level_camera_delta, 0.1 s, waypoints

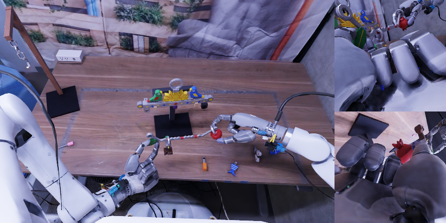R 176 664 373, -75 64 -17, 25 3 -97, 36, tips -51 -142 240, -49 -189 241, -19 -135 143, 4 -133 146, 21 -137 140. L -50 659 338, 50 -67 55, 76 65 10, 22, tips -78 151 215, -80 184 217, -35 141 113, -14 141 110, 7 145 107. Camera 881, 0 81 58, 100 0 0

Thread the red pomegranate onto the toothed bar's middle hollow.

R500502500500500500464t500500500i500500500m500500500r500500500 L500500500500501499478t500499500i500501500r500500500l500500500
